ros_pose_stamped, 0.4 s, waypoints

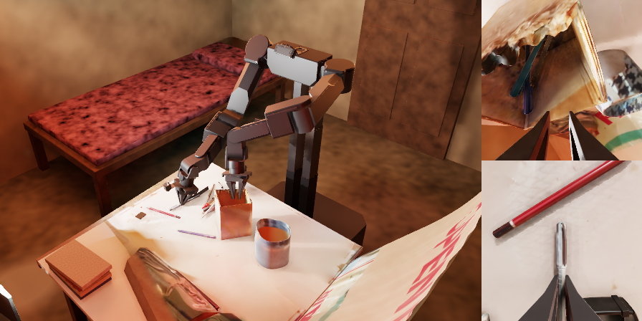R 597 -127 17, 28 -6 -96, -21 -98 0, 7. L 564 157 184, 31 29 -90, -49 87 11, 20. Camera 1543 1059 1255, -61 -55 -56, -67 74 0
right_pose: {position: {x: 0.5969, y: -0.1272, z: 0.0173}, orientation: {x: 0.984, y: -0.106, z: 0.145, w: 0.015}}
right_gripper: {position: 0.0075}
left_pose: {position: {x: 0.5636, y: 0.1574, z: 0.1838}, orientation: {x: -0.236, y: 0.947, z: 0.105, w: 0.191}}
left_gripper: {position: 0.0205}

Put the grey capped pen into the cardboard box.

right_pose: {position: {x: 0.5969, y: -0.1062, z: 0.0716}, orientation: {x: 0.966, y: -0.086, z: 0.244, w: 0.001}}
right_gripper: {position: 0.0000}
left_pose: {position: {x: 0.5608, y: 0.1431, z: 0.2162}, orientation: {x: -0.300, y: 0.938, z: 0.083, w: 0.152}}
left_gripper: {position: 0.0217}
